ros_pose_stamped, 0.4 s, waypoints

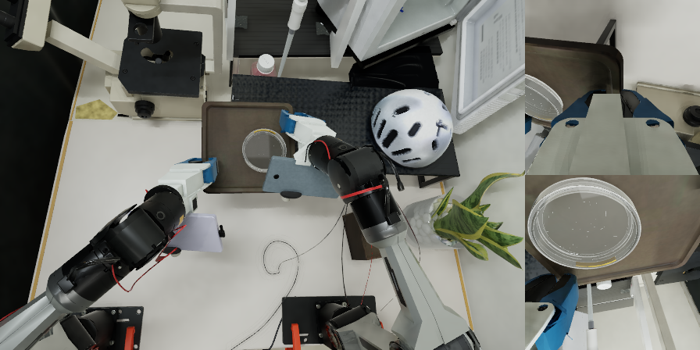R 439 -156 218, 58 12 -80, 4 98 18, 11. L 336 25 212, 47 -27 -84, 6 96 -27, 11. Camera 152 -5 854, 24 -13 -96, -3 -99 13
right_pose: {position: {x: 0.4395, y: -0.1565, z: 0.2178}, orientation: {x: 0.045, y: 0.949, z: 0.078, w: 0.303}}
right_gripper: {position: 0.0108}
left_pose: {position: {x: 0.3359, y: 0.0250, z: 0.2123}, orientation: {x: -0.007, y: 0.960, z: -0.141, w: 0.244}}
left_gripper: {position: 0.0111}

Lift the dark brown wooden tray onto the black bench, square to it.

right_pose: {position: {x: 0.4805, y: -0.2218, z: 0.2092}, orientation: {x: 0.051, y: 0.948, z: 0.092, w: 0.301}}
right_gripper: {position: 0.0000}
left_pose: {position: {x: 0.3845, y: -0.0395, z: 0.2030}, orientation: {x: -0.012, y: 0.957, z: -0.129, w: 0.260}}
left_gripper: {position: 0.0000}
